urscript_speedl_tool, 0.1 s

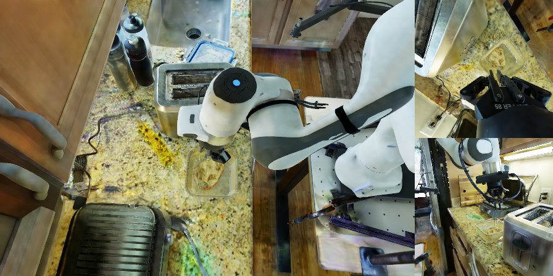R -3 682 303, -15 98 9, 66 17 -73, 19. Camera 850, 0 89 45, 100 0 0

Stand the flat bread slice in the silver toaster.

speedl(in_tool([-0.011, 0.037, 0.072, -0.03, -0.02, -0.06]), a=5)
rq_move(199)
